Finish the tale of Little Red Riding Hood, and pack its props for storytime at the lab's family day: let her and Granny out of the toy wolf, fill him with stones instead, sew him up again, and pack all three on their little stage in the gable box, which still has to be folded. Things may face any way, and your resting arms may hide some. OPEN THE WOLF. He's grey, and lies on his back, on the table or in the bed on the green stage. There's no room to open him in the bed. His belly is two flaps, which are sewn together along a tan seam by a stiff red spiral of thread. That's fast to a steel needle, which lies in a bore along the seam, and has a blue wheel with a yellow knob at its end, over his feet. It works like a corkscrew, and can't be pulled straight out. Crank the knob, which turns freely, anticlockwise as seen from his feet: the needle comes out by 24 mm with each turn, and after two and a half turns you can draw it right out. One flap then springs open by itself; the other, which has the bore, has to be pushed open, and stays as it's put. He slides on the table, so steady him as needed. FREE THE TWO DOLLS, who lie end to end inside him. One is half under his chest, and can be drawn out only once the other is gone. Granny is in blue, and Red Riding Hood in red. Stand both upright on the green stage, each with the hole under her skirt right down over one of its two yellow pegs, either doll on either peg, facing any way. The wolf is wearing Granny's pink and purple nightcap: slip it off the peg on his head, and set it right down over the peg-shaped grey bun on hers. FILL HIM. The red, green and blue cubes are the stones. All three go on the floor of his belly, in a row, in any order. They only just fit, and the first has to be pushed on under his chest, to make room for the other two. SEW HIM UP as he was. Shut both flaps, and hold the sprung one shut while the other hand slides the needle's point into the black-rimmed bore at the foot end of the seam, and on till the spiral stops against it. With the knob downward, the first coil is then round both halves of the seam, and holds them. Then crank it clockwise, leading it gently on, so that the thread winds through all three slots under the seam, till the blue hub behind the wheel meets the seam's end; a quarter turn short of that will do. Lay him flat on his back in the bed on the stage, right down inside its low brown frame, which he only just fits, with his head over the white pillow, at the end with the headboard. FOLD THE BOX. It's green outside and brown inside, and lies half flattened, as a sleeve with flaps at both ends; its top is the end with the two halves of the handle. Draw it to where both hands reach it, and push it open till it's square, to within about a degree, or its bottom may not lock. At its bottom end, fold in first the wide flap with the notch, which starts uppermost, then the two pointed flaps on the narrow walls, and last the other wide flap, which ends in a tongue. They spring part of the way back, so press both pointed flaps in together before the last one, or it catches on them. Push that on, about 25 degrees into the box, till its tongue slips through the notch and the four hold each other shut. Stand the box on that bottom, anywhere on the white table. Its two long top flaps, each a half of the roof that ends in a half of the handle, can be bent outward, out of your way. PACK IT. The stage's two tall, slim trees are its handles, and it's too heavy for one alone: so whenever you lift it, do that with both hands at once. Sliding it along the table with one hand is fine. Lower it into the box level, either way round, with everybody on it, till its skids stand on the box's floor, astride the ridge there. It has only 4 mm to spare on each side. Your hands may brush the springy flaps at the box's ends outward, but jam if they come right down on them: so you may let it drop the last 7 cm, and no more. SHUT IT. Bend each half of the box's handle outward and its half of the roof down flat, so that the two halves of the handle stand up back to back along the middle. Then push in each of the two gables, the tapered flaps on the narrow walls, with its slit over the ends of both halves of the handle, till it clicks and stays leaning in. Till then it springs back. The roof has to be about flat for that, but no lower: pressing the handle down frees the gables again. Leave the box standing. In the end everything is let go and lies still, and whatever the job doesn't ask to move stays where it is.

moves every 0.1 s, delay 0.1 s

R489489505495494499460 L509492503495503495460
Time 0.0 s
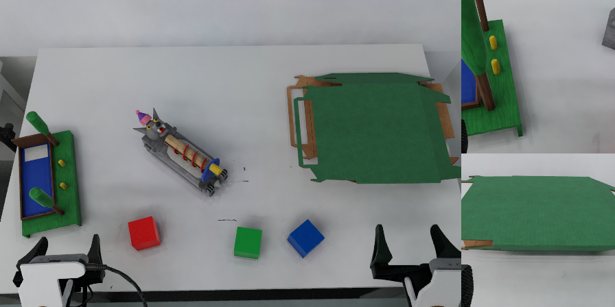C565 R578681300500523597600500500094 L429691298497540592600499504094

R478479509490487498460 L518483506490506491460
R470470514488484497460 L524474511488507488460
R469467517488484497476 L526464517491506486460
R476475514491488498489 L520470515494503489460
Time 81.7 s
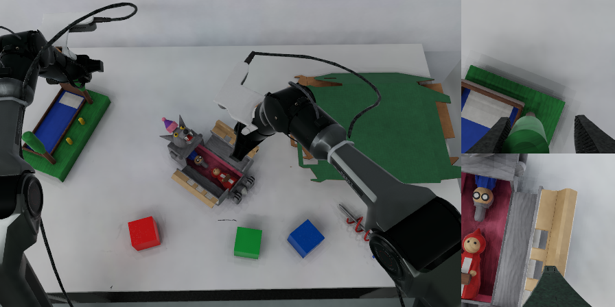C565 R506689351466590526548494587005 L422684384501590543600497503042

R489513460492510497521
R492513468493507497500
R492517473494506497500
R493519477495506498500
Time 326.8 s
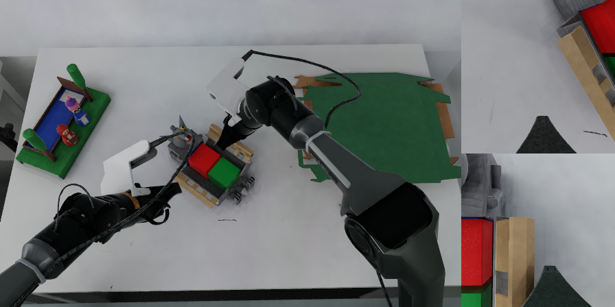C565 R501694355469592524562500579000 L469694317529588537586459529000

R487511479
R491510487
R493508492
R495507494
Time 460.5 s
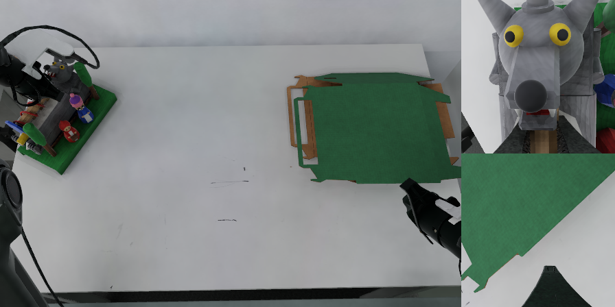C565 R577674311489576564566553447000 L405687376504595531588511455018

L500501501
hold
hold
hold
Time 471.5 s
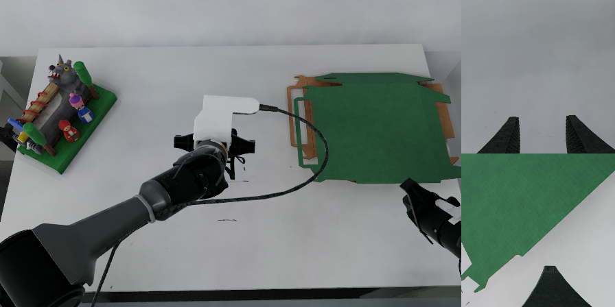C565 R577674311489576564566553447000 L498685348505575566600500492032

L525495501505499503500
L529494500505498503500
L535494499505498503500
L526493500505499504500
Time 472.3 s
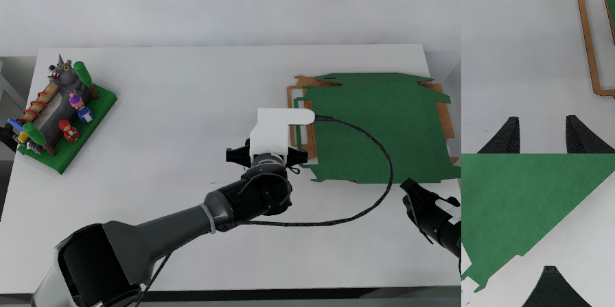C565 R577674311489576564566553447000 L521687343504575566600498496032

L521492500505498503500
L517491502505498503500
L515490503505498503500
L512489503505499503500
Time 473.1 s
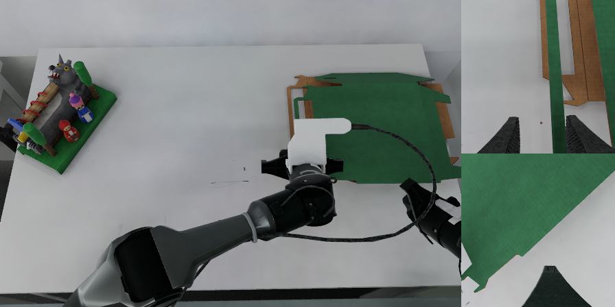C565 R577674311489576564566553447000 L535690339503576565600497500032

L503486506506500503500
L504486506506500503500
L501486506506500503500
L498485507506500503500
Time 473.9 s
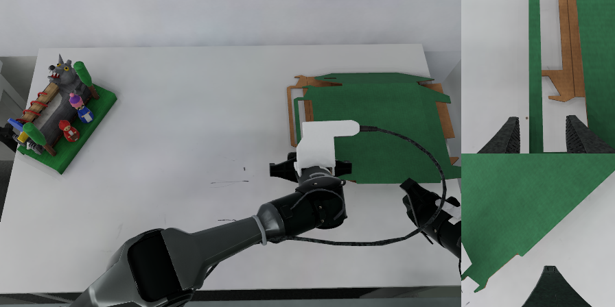C565 R577674311489576564566553447000 L538690338502576565600496501032

L495484508507501504500
L495484508507501503500
L495485508507501503500
L495484509507501503500
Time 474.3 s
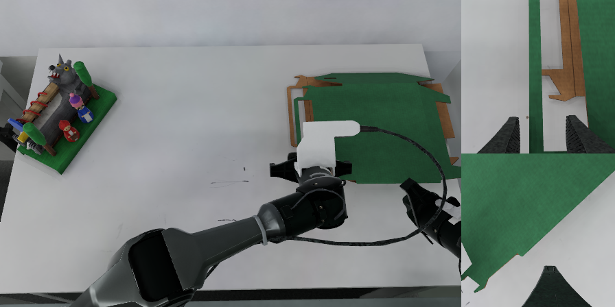C565 R577674311489576564566553447000 L538690338502576564600496501032

L495484509507501503500
L496483509507501503500
L496483509507501503500
L496483509507501503500
L496483509507501503500
L496483509507501503500
L496483509507501503500
L496483509507501503500
L496485508506500502500
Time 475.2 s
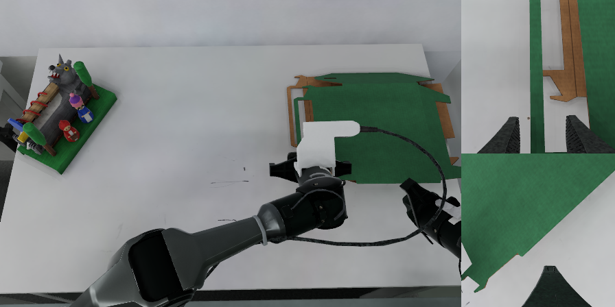C565 R577674311489576564566553447000 L538690339502576565600497501032

L496488506504500502500
L498491503
L498493502
L498494502
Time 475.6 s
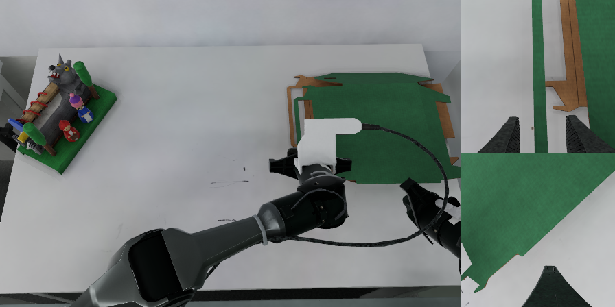C565 R577674311489576564566553447000 L537688340501574567600499500032

L498495502
L498495502
L498495502
L499502507
L499507511
L499509512502500499500
L500511513
L499511513
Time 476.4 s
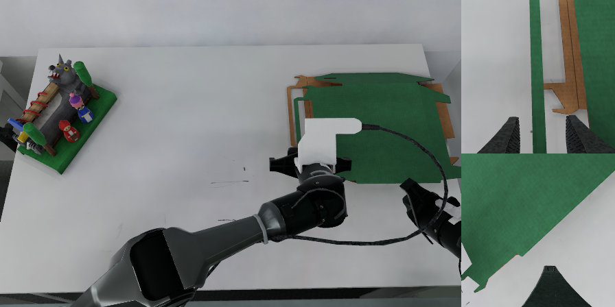C565 R577674311489576564566553447000 L538689341501573568600499499032

L499511511
L498509508
L499508508500500500500
L499508509
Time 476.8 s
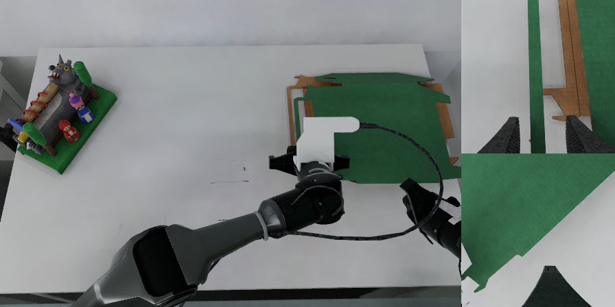C565 R577674311489576564566553447000 L538692343502573568600499499032

L499509510
L499508510
L500504507
L500501506
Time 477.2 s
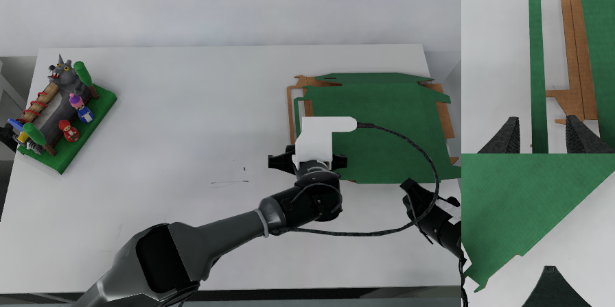C565 R577674311489576564566553447000 L538694345501573568600499499032

L500499505
L500499505
L500500505
L500499505
L499500504
L499500503
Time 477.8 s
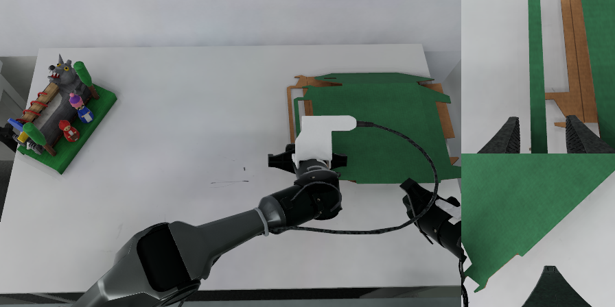C565 R577674311489576564566553447000 L538695345501573568600499499032

L499500502
L499500502
L499500502
L499500502
L499500502
L499500502
L499500503
L499500502
L499500502
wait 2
L499500501500500500469
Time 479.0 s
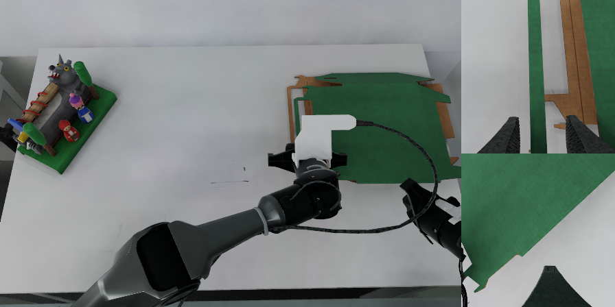C565 R577674311489576564566553447000 L538694346502573568600498499032

L499500501500500500469
L500500500499500500484
L500500500499500500492
L500500500500500500492
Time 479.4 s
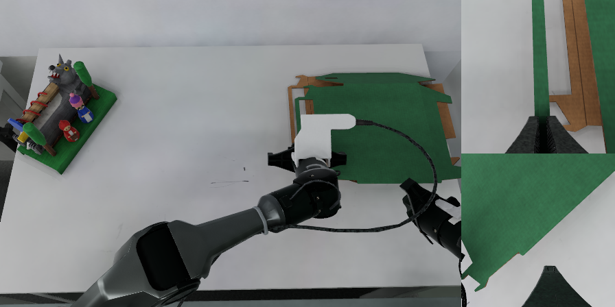C565 R577674311489576564566553447000 L538694346502573568600498499009

L500500500500500500492
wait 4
L488503502499503500492
L476505505499506500492
L466507507499508500492
L461507508498508500492
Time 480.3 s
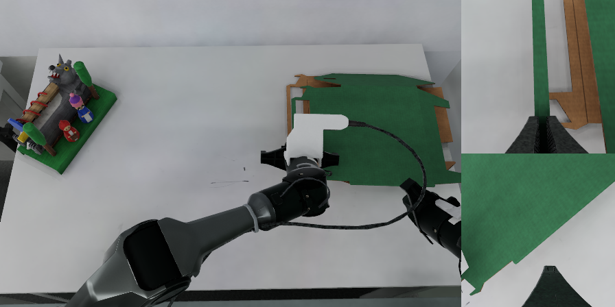C565 R577674311489576564566553447000 L533695347505573568600499494009

L460507508498508500492
L461507507498508500492
L462507507498509499492
L463507508498510499492
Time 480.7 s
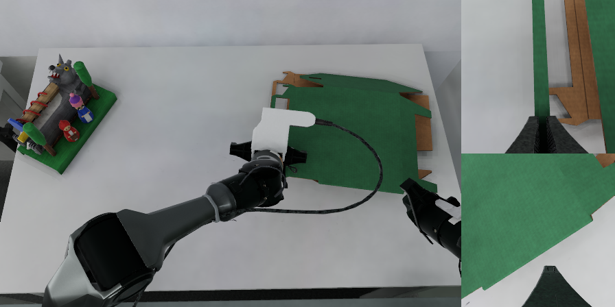C565 R577674311489576564566553447000 L520696350512574566599498484009

L464507508498510498492
L465506509498510498492
L468504509499511496492
L470503510499511494492
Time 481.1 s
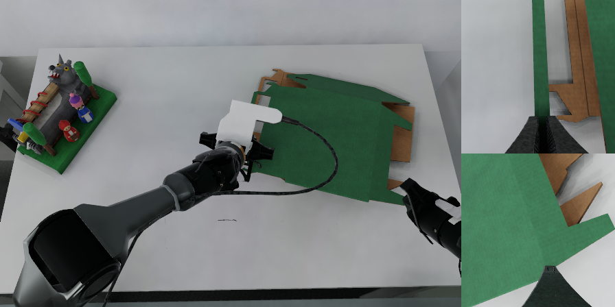C565 R577674311489576564566553447000 L507697354520574564596498472009

L471499514501509494492
L472495518504508493492
L482494515503505493492
L480496514502502495492
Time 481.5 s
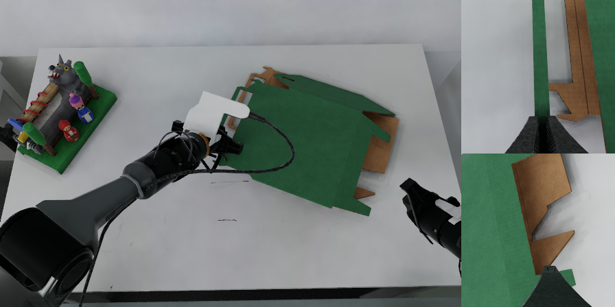C565 R577674311489576564566553447000 L494697358528574561592498460009

L475498515501499497492
L468500517502498499492
L474501514501497498492
R495501514498497503500 L477505509498498498492
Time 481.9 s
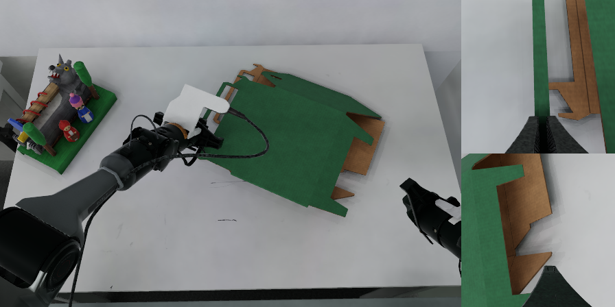C565 R577674311489576564566553447000 L485697362529574561590500456009

R489502528496495505500 L478508506495500497492
R485499540496493507500 L475511504493502497492
R483496544498493507500 L482506506496505494492
R482496544498492507500 L492500508499508490492
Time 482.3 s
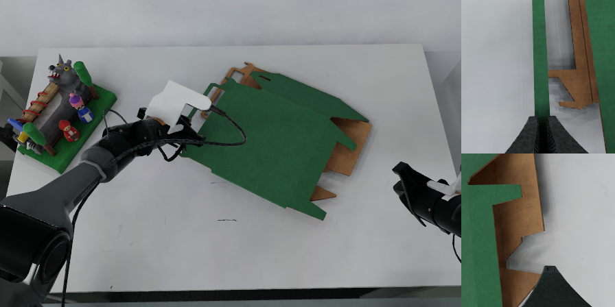C565 R574676320481580557565553446000 L477698363531577556587500452009

R480495542498492507500 L499495511501510488492
R485493528499494505500 L503496509501506489492
R483494526499494505500 L499496509500505492492
R480495529498493506500 L495497509500505493492
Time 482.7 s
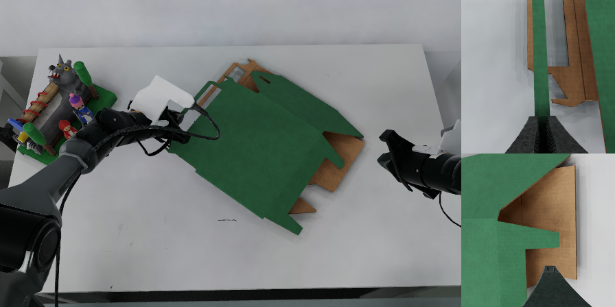C565 R570678333472581551565555448000 L474697365542574553581496441009

R475496533496492508500 L491497510499507494492
R472497533496491509500 L490497510499508494492
R469497530495490509500 L490496510499508494492
R468496529495490509500 L490496509500508494492
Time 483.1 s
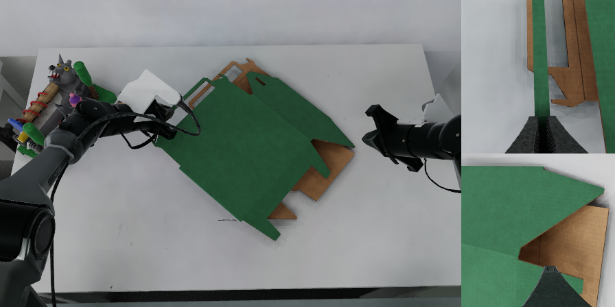C565 R565681345464582545564557448000 L468696368546573550574498433009

R466495527495490509500 L490497509500509495492
R465494526496490509500 L491497508499509495492
R466493522496490509500 L492497507499509495492
R466496520495491508500 L491498507499510495492
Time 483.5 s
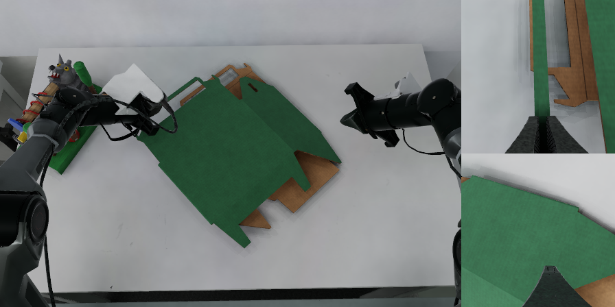C565 R557686358454582535564558449000 L461695370550574545566502425009

R466498518495491508500 L490498507499511496492
R473493509496493507500 L495497506499508495492
R474493506496494507500 L503497504498504493492
R474494506496494506500 L510496502498501491492
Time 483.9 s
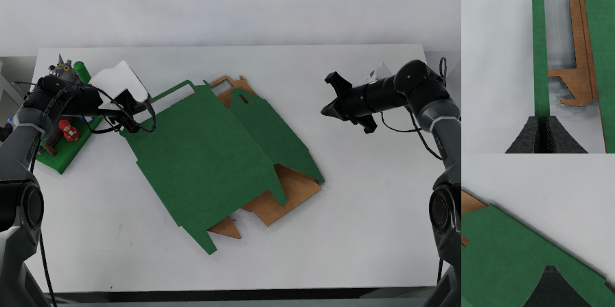C565 R550693367449581527564557449000 L454696372551577539556505417009

R472495507496493506500 L513496502498499490492
R474494504496493506500 L513496502498499490492
R477489502497494506500 L513496502498499490492
R482480497499496505500 L513496502498499490492
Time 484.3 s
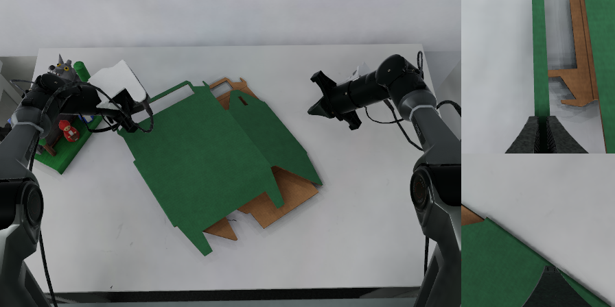C565 R545702372446582520565556448000 L454696372551577538555505417009

R484476496500496505500 L513496502498498490492
R484474496500496505500 L514496502499498490492
R484475497500496505500 L513496502499498490492
R484474496500496505500 L513496502499498490492
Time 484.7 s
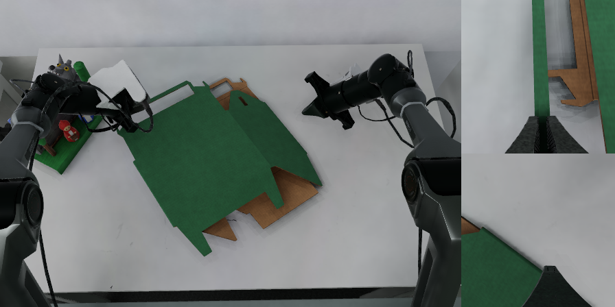C565 R542706374445582517564555447000 L454696372551577538555505416009

R485473495500495505500 L513496502498498490492
R485472495500495505500 L513496502498498490492
R485471495500496505500 L513496502498498490492
R486470494500496505500 L513496502498498490492
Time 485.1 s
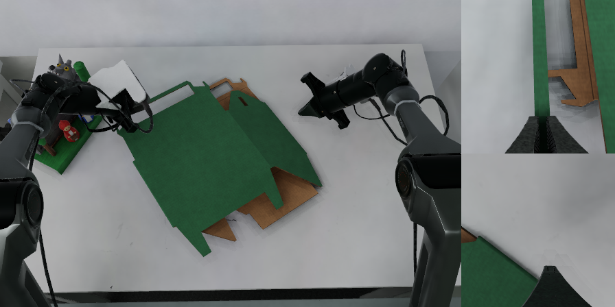C565 R541709375444581515565554446000 L454696372551577538554505416009

R487468493501496505500 L513496502498498490492
R489465492502496505500 L513496502498498490492
R489464492502496504500 L513496502498498490492
R490464492502496504500 L513496502499498490492
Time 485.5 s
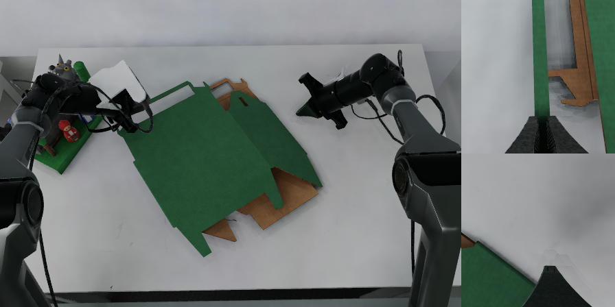C565 R540710376443581514564554446000 L454696372552577537554504416009

R490464492502496504500 L510494503500497492492
R490464491502496504500 L507494503500497494492
R490464491502496504500 L506495503499497495492
R490464491502496504500 L506495503499497495492
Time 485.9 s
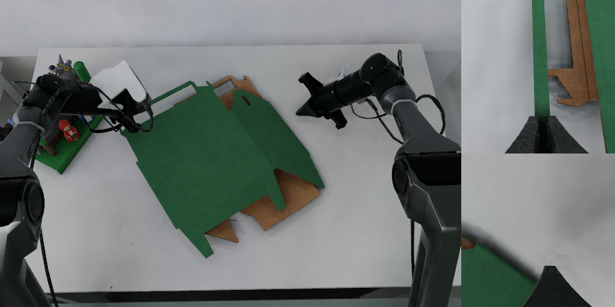C565 R540710376443581514564554446000 L456696372555575537554502416009

R490464491502496504500 L506495503499497495492
R490464491502496504500 L506495503500497495492
R491467493502497503500 L506495503500497495492
R494474496502498502500 L505495502500498496492
